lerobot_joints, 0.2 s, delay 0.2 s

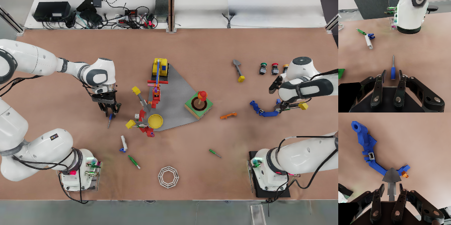R joints 16 -1 -31 -157 -33 141 -35, 315 -671 83, -25 -30 -92, 75 -66 0, 48. L joints 36 40 -52 -135 26 116 147, 278 391 19, -65 9 -75, 14 99 -1, 40. Camera -83 20 1058, 34 0 -94, 0 -100 0
{"right_j1.pos": 15.7, "right_j2.pos": -0.8, "right_j3.pos": -30.9, "right_j4.pos": -156.6, "right_j5.pos": -33.4, "right_j6.pos": 140.8, "right_j7.pos": -34.9, "right_grip.pos": 57, "left_j1.pos": 36.1, "left_j2.pos": 39.7, "left_j3.pos": -52.3, "left_j4.pos": -134.7, "left_j5.pos": 25.8, "left_j6.pos": 115.9, "left_j7.pos": 147.2, "left_grip.pos": 48}

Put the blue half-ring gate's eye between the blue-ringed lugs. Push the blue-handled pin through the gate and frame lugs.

{"right_j1.pos": 16.0, "right_j2.pos": -1.3, "right_j3.pos": -31.1, "right_j4.pos": -156.7, "right_j5.pos": -33.4, "right_j6.pos": 140.5, "right_j7.pos": -34.9, "right_grip.pos": 57, "left_j1.pos": 36.1, "left_j2.pos": 39.7, "left_j3.pos": -52.3, "left_j4.pos": -134.7, "left_j5.pos": 25.8, "left_j6.pos": 115.9, "left_j7.pos": 147.2, "left_grip.pos": 47}
